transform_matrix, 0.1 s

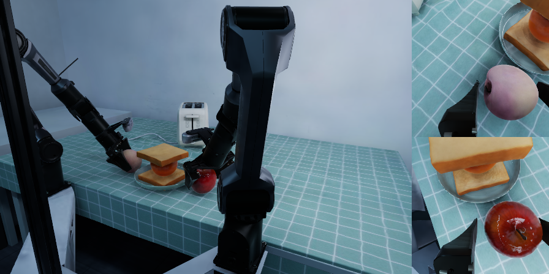R 182 -115 44, 21 45 -87, 91 -42 0, 93. L 193 170 36, 34 -46 -82, -81 -58 -1, 94. Camera -426 -435 371, 85 44 -29, 46 -89 0
right matrix: 0.369 0.906 0.206 0.182 0.787 -0.423 0.449 -0.115 0.494 -0.003 -0.870 0.044; gripper: 0.093
left matrix: 0.471 -0.814 0.340 0.193 -0.669 -0.581 -0.464 0.170 0.575 -0.009 -0.818 0.036; gripper: 0.094

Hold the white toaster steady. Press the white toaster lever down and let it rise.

right matrix: 0.373 0.906 0.201 0.181 0.787 -0.424 0.448 -0.116 0.491 -0.009 -0.871 0.046
left matrix: 0.478 -0.812 0.336 0.191 -0.667 -0.584 -0.462 0.172 0.571 -0.003 -0.821 0.037
